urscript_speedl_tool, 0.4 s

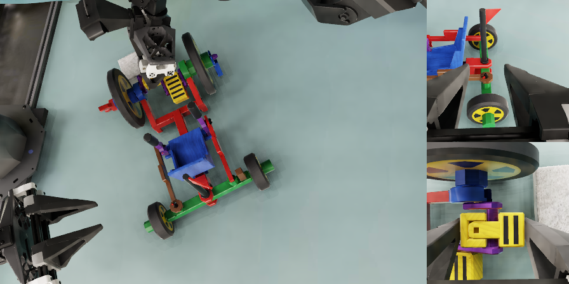R -300 629 414, -45 86 -25, -34 9 94, 50. L -335 539 125, 91 25 35, 36 -1 -93, 29. Camera 707, -25 89 37, 96 27 0

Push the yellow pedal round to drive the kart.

speedl(in_tool([-0.002, 0.024, 0.004, 0.02, -0.01, 0.02]), a=5) # right
rq_move(106) # right
speedl(in_tool([0.000, 0.000, 0.000, 0.00, 0.00, 0.00]), a=5) # left
rq_move(141) # left
